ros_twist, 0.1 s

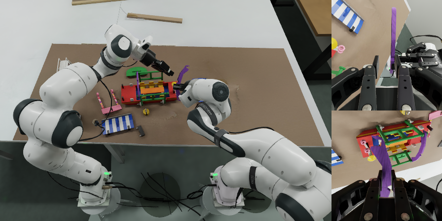R 382 -85 283, 56 37 -74, -13 93 35, 19. L 440 -39 318, -23 -79 -57, -56 -37 74, 30. Camera -189 -7 1126, 46 -1 -89, 0 -100 2

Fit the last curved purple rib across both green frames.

right_twist: {linear: {x: 0.015, y: 0.012, z: -0.013}, angular: {x: 0.00, y: -0.07, z: -0.02}}
right_gripper: {position: 0.000}
left_twist: {linear: {x: -0.002, y: -0.007, z: -0.005}, angular: {x: 0.00, y: 0.00, z: 0.00}}
left_gripper: {position: 0.030}
